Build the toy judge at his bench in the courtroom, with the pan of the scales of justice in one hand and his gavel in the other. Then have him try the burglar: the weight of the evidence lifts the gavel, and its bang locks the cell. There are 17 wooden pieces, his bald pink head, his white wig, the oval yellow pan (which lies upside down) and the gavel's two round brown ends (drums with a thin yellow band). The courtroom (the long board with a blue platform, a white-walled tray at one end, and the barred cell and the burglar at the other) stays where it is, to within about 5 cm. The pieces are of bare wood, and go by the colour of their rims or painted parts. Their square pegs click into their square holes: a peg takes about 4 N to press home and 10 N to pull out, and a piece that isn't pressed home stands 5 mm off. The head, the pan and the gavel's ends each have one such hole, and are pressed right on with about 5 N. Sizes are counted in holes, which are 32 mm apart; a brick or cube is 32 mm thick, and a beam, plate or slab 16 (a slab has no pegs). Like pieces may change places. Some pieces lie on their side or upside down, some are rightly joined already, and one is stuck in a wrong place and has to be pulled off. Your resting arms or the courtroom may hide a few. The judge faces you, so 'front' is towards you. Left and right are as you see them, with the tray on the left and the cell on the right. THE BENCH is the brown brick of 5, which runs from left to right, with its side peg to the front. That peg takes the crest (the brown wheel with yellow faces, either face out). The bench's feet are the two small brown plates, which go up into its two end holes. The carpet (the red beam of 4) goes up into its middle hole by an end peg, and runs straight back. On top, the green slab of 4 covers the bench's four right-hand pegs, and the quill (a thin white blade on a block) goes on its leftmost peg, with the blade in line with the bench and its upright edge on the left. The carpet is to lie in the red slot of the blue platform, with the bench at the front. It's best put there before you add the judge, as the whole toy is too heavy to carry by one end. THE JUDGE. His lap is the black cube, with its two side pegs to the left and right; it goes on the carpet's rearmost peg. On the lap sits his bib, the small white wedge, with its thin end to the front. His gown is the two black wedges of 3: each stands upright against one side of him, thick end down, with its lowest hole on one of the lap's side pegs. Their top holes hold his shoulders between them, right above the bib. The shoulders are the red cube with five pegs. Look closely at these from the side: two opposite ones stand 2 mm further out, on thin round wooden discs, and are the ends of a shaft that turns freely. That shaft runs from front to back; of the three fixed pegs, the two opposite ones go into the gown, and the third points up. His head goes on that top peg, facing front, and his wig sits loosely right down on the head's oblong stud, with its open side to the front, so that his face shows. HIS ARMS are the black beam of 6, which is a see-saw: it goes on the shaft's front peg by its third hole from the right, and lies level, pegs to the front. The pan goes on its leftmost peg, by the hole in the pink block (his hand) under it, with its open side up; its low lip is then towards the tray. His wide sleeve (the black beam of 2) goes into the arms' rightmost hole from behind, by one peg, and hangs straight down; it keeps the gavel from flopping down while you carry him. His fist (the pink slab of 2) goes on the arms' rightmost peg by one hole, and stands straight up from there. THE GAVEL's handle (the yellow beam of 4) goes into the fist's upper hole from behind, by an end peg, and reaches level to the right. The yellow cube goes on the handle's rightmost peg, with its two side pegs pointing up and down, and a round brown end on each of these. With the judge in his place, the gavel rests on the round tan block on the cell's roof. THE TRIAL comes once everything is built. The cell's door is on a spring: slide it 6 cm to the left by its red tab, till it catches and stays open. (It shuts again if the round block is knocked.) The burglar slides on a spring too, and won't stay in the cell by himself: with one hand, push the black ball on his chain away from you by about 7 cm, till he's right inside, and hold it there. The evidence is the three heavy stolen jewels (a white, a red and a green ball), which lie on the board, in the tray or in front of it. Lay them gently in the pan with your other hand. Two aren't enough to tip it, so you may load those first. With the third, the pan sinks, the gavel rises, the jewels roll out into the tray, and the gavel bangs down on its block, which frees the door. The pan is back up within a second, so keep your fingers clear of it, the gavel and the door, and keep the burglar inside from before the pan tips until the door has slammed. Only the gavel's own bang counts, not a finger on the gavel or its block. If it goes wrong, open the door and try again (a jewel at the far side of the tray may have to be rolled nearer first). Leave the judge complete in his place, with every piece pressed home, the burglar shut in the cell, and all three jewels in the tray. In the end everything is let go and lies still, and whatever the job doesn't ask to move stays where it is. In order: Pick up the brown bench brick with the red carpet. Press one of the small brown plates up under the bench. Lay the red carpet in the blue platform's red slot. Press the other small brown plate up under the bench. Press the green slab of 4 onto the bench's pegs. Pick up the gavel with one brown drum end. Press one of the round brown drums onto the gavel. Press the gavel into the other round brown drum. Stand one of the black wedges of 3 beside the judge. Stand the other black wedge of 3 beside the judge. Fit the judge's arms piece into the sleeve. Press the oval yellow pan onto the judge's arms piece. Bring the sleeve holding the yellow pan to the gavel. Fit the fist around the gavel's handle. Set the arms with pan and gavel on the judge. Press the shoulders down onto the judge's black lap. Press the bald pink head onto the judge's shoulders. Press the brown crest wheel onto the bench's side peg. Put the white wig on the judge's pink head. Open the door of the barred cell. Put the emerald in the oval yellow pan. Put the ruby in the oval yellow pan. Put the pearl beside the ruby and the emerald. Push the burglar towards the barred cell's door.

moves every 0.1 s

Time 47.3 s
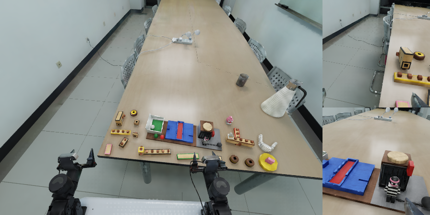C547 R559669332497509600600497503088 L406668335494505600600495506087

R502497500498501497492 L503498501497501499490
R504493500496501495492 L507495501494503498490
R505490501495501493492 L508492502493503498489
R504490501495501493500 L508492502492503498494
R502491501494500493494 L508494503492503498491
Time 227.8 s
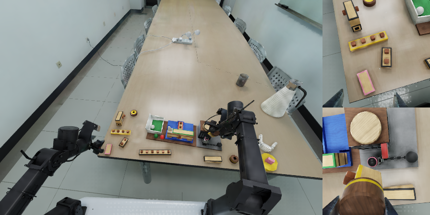C547 R576656352494593536593518468044 L428654341526568569592505461050

R532514488489513499490 L488505496494491499500
R531514489489512499490 L489505496495492499500
R530515487489512500490 L490506496495493499500
R531516485489513500490 L491506496495494500500
R530515484489512500490 L492505496496495500500
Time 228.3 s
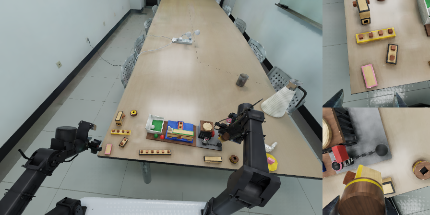C547 R591662349500597523585513448044 L425654340520571568596501470050

R530515483489512500490 L495505497497497501500
R530515481489512501490 L497505497497498501500
R528515481489512501490 L498505497497499501500
R527515479489512501490 L499504498
R524514479490511501490 L499504498
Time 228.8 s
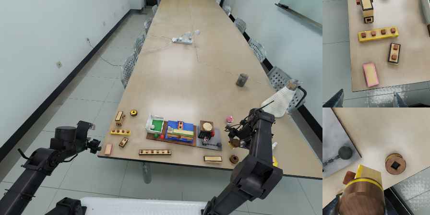C547 R605669343502599511573506432044 L424654340519571568596501473050

R522513479490510501490 L499505498
R516513482491508501490 L499505498
R510513485493506502490 L499505498
R507512487494504501490 L498505498
R506511488494503501490 L499505498
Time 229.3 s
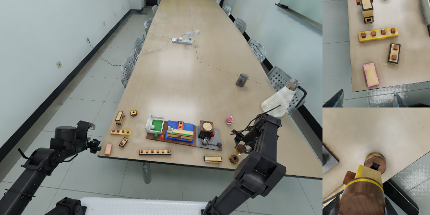C547 R612674338501600504566502425044 L424654340519571568596500473050

R504508491495502501490 L499505498
R501508492496501501490 L499505498
R499509493497501500490 L499505498
R499509494497501500490 L499505497
R499508495497501500490 L499505498
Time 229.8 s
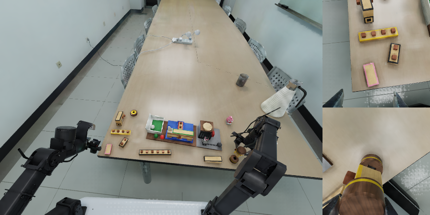C547 R613678337501600503565502424044 L424654340519571568596500473050

R499507495497500500490 L499505498
R499505494497500500490 L499505498
R499502494497500500490 L499505498
R499501494497500500490 L499505497
R498501494497500500490 L499504498
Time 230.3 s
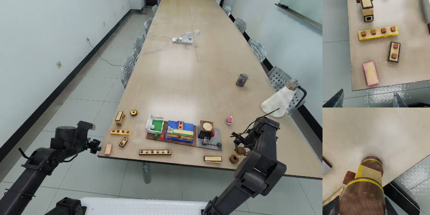C547 R613679337501600503564502424044 L424655340519572567596500473050

R498501494497500500490 L500503499
R498501494496500501490 L500502499
R498500494497500500490 L499502499
R498500493497500500490 L499502499
R498501493496500501490 L499502499
R498500494497500500490 L500502499
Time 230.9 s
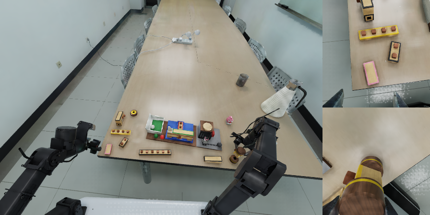C547 R613679337501600503564502424044 L424655340518572567596500473050

R498500494497500500490 L500502499
R498501494497500500490 L499502499
R498501494497500500490 L499502499
R498500494497500500490 L500502499
R498500494497500500490 L500502499
R498500494497500500490 L499502499
R498500494497500500490 L499502499
R498500494497500500490 L500502499
R498500494497500500490 L500502499
R498500494497500501490 L499502499
R499500496 L499502499
R500500498 L500502499
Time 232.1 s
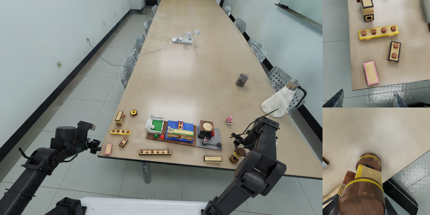C547 R612679336500600501565500424044 L424655340518572567596500473050

L500502499
L499502499
L499502499
L500502499
L500502499
L500502499
L499502499
L499502499
L500502499
R499505500499501500490 L500502499
R498510499497502501490 L499502499
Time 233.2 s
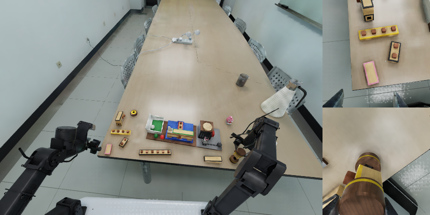C547 R612680335500600499564499423044 L424655340518572567596500473050

R499510499497502501490 L499502499
R499507500 L500502499
R499503500 L500502499
R499502501 L500502499
R500502501 L499502499
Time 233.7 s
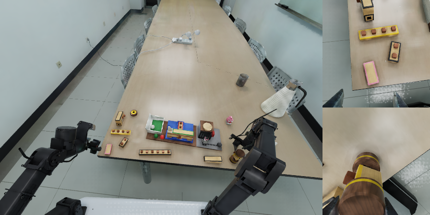C547 R612682335499600497563498423044 L424655340518572567596500473050

R500503501 L499502499
R500504500 L500502499
R499504500 L500502499
R500503500 L499502499
R501503501 L499502499
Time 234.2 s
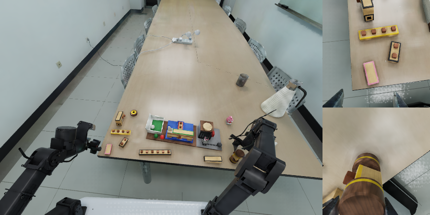C547 R612683335499600497563498423044 L424655340518572567596500473050

R499503501 L500502499
R498503501 L500502499
R497502500 L500502499
R496502498 L500502499
R499501497 L499502499
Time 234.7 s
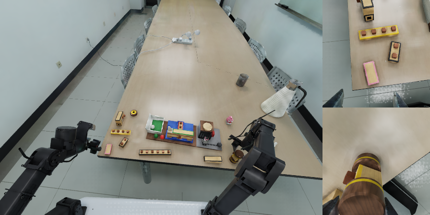C547 R611684335499600497563498423044 L424655340518572567596501473050

R501500497 L499502499
R502500499 L499502499
R502500501 L500502499
R499500503 L500502499
R497501503 L499502499
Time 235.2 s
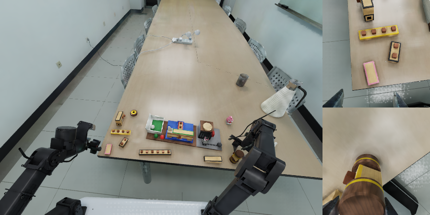C547 R612684335499600497563498422044 L424655340518572567596501473050

R496501500 L499502499
R496501497 L500502499
R499501496 L500502499
R501500496 L500502499
R501500500 L500502499
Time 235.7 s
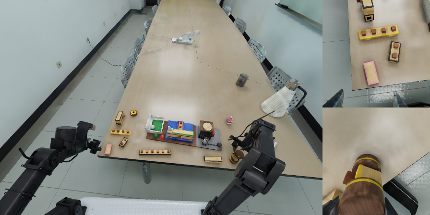C547 R612684334500600497563498422044 L424655340518572567596501473050

R501500503 L499502499
R500505502 L499502499
R499508500499500501490 L500502499
R499508500 L500502499
R499508499 L499502499
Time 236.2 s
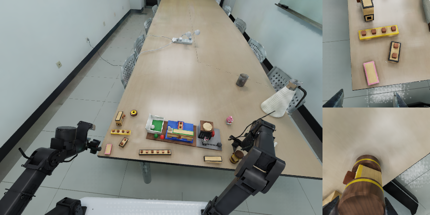C547 R612685335499600497563498422044 L423655340518572567596501473050

R498510499499500501490 L499502499
R498511498498500502490 L499502499
R497508498 L500502499
R496508498498500503490 L500502499
R496508497498500502490 L499502499
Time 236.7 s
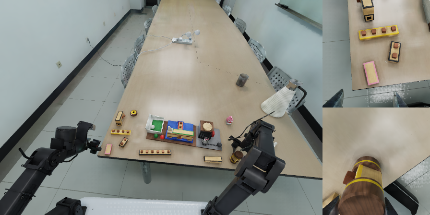C547 R612686335499600497563498422044 L423655340518572567596501473050

R497508496498500502490 L499502499
R497508497 L500502499
R497508497 L500502499
R497508497 L500502499
R497508497 L499502499
R497508497 L499502499
R497508497 L500502499
R497508497 L500502499
R497508497 L499502499
R497508497 L499502499
R497508497 L500502499
R497507497 L500502499
R497507497 L500502499
R497508497 L500502499
R497508497 L500502499
R497508497 L499502499
R497508497 L499502499
R497508497
R497508497 L500502499
R497508497 L500502499
R497508497
R497508497
R497507497 L499502499
R497507497
R498505498499500501490
R498503499
R499502500500500500490
R499500500
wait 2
R494492500501498501490 L507500502501504499500
R490484500502495502490 L513499504503508497500
R484473499504493502490 L520498505505512496500
R480466499506491503490 L524496506506515495500
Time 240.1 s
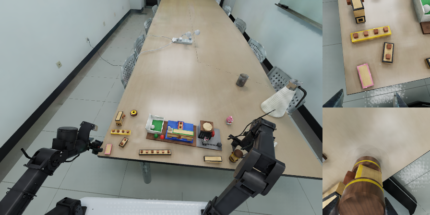C547 R608680334498600499567501426044 L428656341526570566594499465050

R481470499505492503490 L521496505505513496500
R476475503505490504490 L521495504505514496500
R471477508506487504490 L522495503506514496500
R470478511507487504490 L523494503506514495500
R469482514508487504490 L523493502507515495500
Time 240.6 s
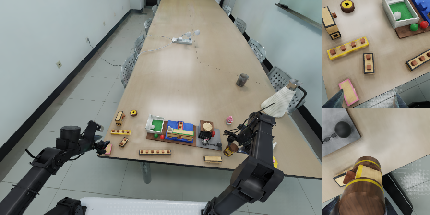C547 R597669337493600507578510438044 L437655342543564564584496447050

R467486516508486505490 L524493501508516495500
R468488517507487505490 L522494500507515496500
R467489517507487505490 L521493499507515496500
R465490517508487505490 L521492498508515495500
R466491516508487505490 L520492497508514495500
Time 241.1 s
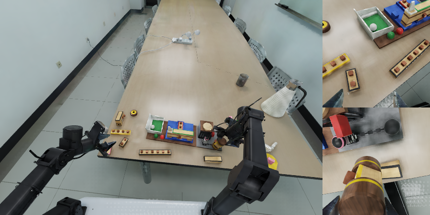C547 R583665344484598513588520457044 L445653341560555559571498430050

R466491516508487505490 L520492496508515495500
R464491516508487506490 L521491495509516495500
R467491515508488506490 L519492495508514496500
R466491514508488506490 L518491494509514496500
R464491514508487506490 L518491493509515495500
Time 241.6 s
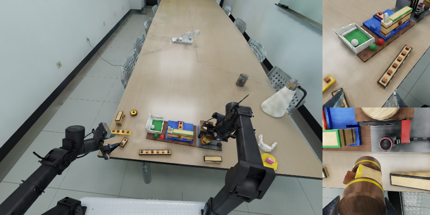C547 R568663350474595517593529476044 L453651339574545550555502417050

R464491513508487506490 L518492493508514495500
R463491511508487507490 L518492492509514495500
R461491509507487507490 L517491490510515495500
R463491508507488507490 L515491490509514496500
R462491507507488507490 L515492491509513496500
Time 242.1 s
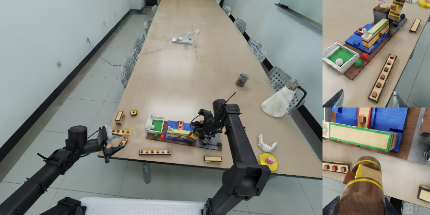C547 R552661354464591518593538497044 L460648336585534539538510408050

R461491506507487507490 L516494491508513496500
R459491505507487508490 L516494491508512496500
R459490503506487508490 L519497496506508497500
R458490501506486508490 L523501502504505497500
R458490499506486509490 L523503507502502498500
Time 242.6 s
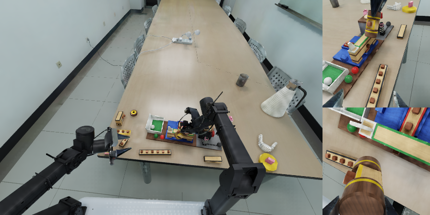C547 R534658354453587516588545518044 L469649334591529530526517405050

R458490498506486509490 L518502508
R458490496505486509490 L514500506
R458490494505486509490 L512499505
R459489492505487510490 L507498504
R459489491505486510490 L503496503
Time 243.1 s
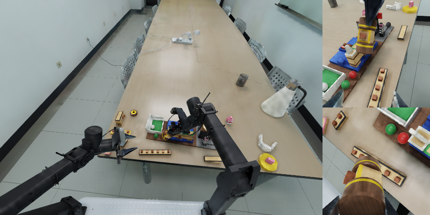C547 R516655351442581510578551537044 L475651336591529530526517405050

R460489489504486510490 L501495501
R460488486504486510490 L501496501
R462488486504487510490 L501496501
R466488487504488509490 L501496501
R479491493503492507490 L501496501
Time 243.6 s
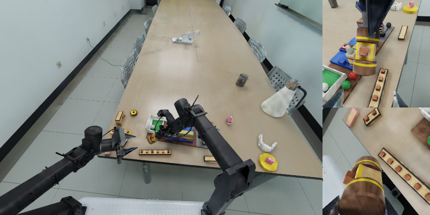C547 R501652345434575501564556552044 L475651336591528530526517405050

R483492493502493506490 L501496501
R483492493502493506490 L501497501
R481491492502493507490 L501497501
R483491493502494507490 L500497501
R486492495502495506490 L500497501
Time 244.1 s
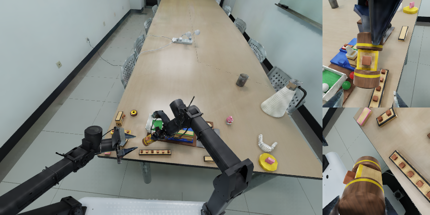C547 R496651342431572498558558557044 L475650336591528530526517405050

R488493495501495505490 L501497501
R489493495501495505490 L501497500
R489493494501495505490 L501497500
R488493493501496505490 L500497501
R489493495501496505490 L500497501
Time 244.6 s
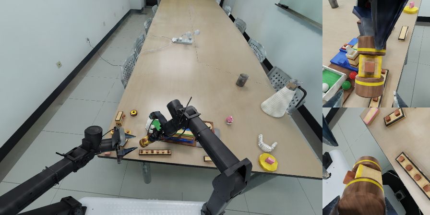C547 R493651340430571495555558560044 L475650336591528530526517405050

R492494497501497505490 L501497500
R495494498500498504490 L501496500
R495494499501498504490 L501496501
R495494498501498504490 L500497501
R495494498500498504490 L500497500
R496494499500498504490 L501498500
R496495498500498504490 L501498500
R496495498501498504490 L500497500
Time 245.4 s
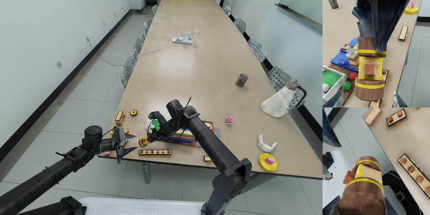C547 R492650340429571494554559561044 L475650336591528530526517405050

R496495498501498504490 L500498500
R496495499501499504490 L500498500
R496494499501499504490 L501498500
R496493499501499504490 L501497500
R496493498501498504490 L500497500
R496493498501498504490 L500498501
R496493498501499504490 L500498500
R496493498500499504490 L501497500
R496493498501498504490 L501497500
R496493498501498503490 L500498500
R496493498500499503490 L500498500
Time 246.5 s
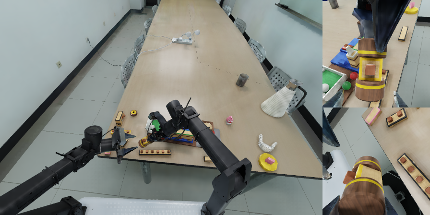C547 R492651340429571495554558561044 L475650336591528530526517405050

R496493498500499504490 L501497500
R496495498500499503490 L501497500
R496495498500498503490 L500498501
R496495498500498503490 L500498501
R496494499500499504490 L500498500
R496495499501499504490 L501497500
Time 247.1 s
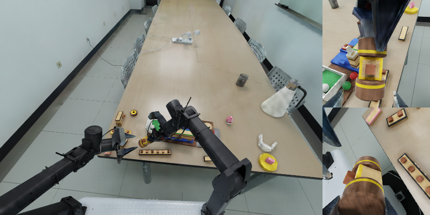C547 R492651340429571494554558561044 L475650336591528530526517405050

R496495499501499504490 L501497500
R496494498500499503490 L501498500
R496493498501498503490 L500498500
R496493498501498504490 L500497500
R496495498500499503490 L500498500
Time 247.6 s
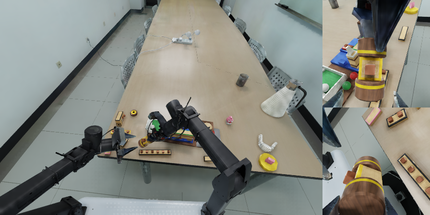C547 R492651340429571494554558561044 L475650336591528530526517405050

R496495498500499503490 L501498500
R496495499500499503490 L501497500
R497495499500499503490 L500497500
R497495498501499503490 L500498500
R496495498500499503490 L501498500
R496495499500499503490 L501497500
R496494499501499504490 L500497501
R496494499501499504490 L500498501
R496494499501498503490 L500498500
R497494498500498503490 L501497500
R497494498500499503490 L501497500
R497496498500499503490 L501498500
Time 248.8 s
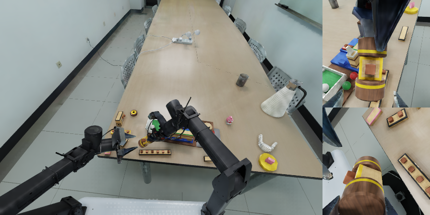C547 R492650340429571494554558561044 L475650336591528530526517405051

R496496499500499504490 L500497500
R496495499500499504490 L500497500
R496495499501499504490 L501498500
R496494499501499504490 L501498500
R496494499501499504490 L500497500
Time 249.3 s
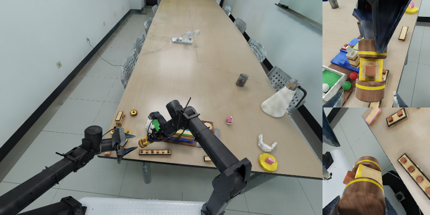C547 R492651340429571494554558561044 L475650336591528530526517405051

R496493499501498504490 L500497501
R496493499501498503490 L500498500
R496493498500499503490 L501498500
R497494498500499503490 L501498500
R497496498500499503490 L500497500
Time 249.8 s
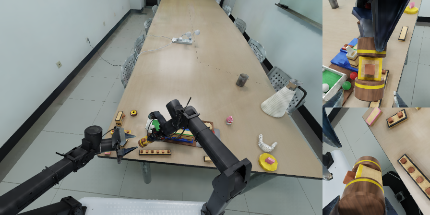C547 R492650340429570495553558561044 L475650336591528530526517405051

R497496498500499503490 L500498500
R496495498500499503490 L507502503500502498500
R496495499500499503490 L514506506500503496500
R496495499500499503490 L512504504500503496500
R497495499500499503490 L512501502500502497500
R497495498501498503490 L513499502
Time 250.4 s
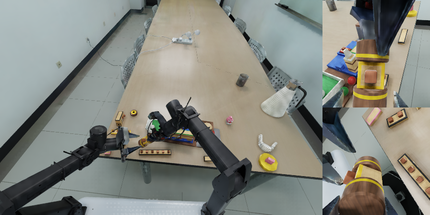C547 R492650340429571494553558561044 L479653338593526528525515404051

R496495498500498503490 L512501503
R496495499500499503490 L509498504
R496495499500499504490 L509497503
R496495499500499504490 L508498503
R496495499501499504490 L506498503
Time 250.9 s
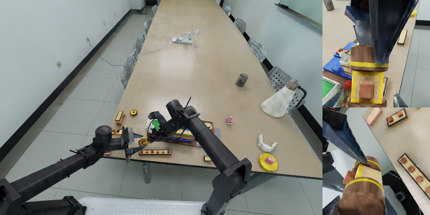C547 R492651340429571494554558561044 L483654339593526527524515404051

R496495499501499504490 L506498504
R496494499500499503490 L507498503
R496493498501499503490 L506498502
R497494498501499503490 L504497502
R497495498500499503490 L502496502
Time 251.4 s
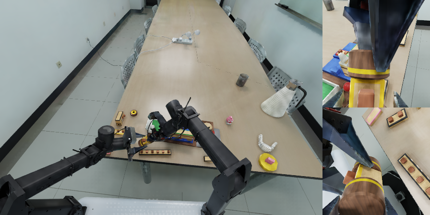C547 R492651340429571494553558561044 L486655340593526528524515404051

R497494499501499503490 L501496502
R497494499501499503490 L501497501
R497494499500499503490 L501497501
R497494499500499503490 L500497501
R497494499500499503490 L500497501
R497495499500499503490 L501497500
R497495499500499503490 L501497500
R497496499500499503490 L501497501
R497495499500499504490 L500497501
R497495499500499504490 L500497501
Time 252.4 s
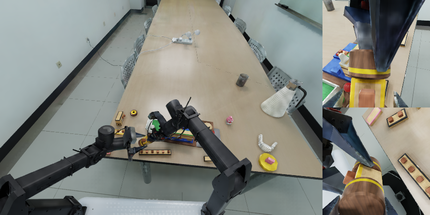C547 R492650340429571494554559561044 L486655340593526528524515404051

R496495499500499503490 L501497500
R496495499501498504490 L501497500
R496495498501499504490 L501497501
R496495498501499504490 L500497501
R496494499501499503490 L500497501
R496493499501498504490 L501497501
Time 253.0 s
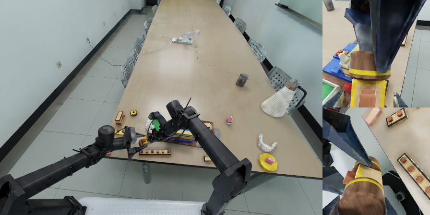C547 R492651340429571495554558561044 L486655340593526528524515404051

R496493499501498503490 L501497500
R496494498500499503490 L501497500
R496494498500499503490 L500497501
R496495498500499503490 L500497501
R496495498500498503490 L501497500
R496495498500498503490 L501497500
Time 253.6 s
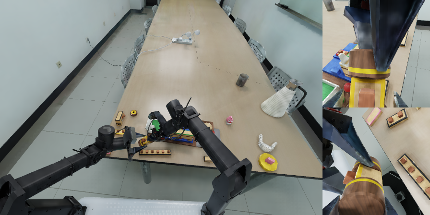C547 R492650340429570495554558561044 L486655340593526528524515404051

R496496498500499503490 L501497501
R496496499500499503490 L500497501
R496495499500499504490 L500497501501500499460
R496495499501499504490 L501497500501501499460
R496495499501499504490 L501497500501501499462
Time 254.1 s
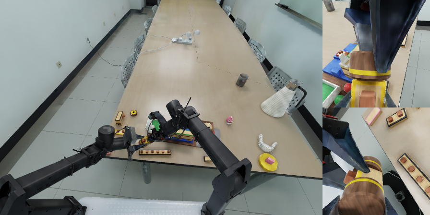C547 R492651340429571494554558561044 L486655340593525528524515404031

R496494499501498504490 L501498500501501500469
R496494499501498504490 L501497499501501499470
R496494498501498504490 L501497499501501499470
R496494498501498504490 L501497500
R496494499501498504490 L501497500
R496493499501498504490 L501497499
R496494498501498504490 L501497499
R496494498500498503490 L501497499
R496494498501498504490 L501497499
R496494498500498504490 L500497500
R496494498500499504490 L500498500
R496494498500499504490 L501498499
R496494498500499504490 L501498499
R496494498501498504490 L501498499
R496494498501498504490 L501498499
R496494498500499503490 L501498499
R496494498500499503490 L501498499
R496495498500498503490 L501498499
R496495498501498503490 L501498499
R496495498500499503490 L500498499
R496495498500499503490
R496495498500498503490
R496495498500498503490 L501498499
R496495498500499503490
